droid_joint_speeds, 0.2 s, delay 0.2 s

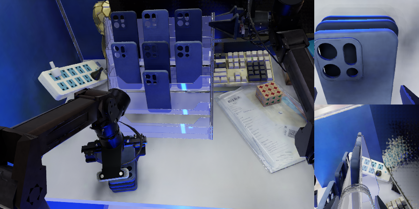R joints 10 167 179 3 -76 31, 578 -32 301, 6 100 5, 95 -5 -30, 41. L joints -14 98 67 -59 0 157, 294 230 63, 0 0 -100, -16 99 0, 87. Camera -121 2 766, 65 15 -74, 9 -99 -12

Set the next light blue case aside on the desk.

[0.00, 0.00, 0.00, 0.00, 0.00, 0.00, 0.71, -0.01, 0.01, 0.01, 0.00, 0.00, -0.01, 0.04]
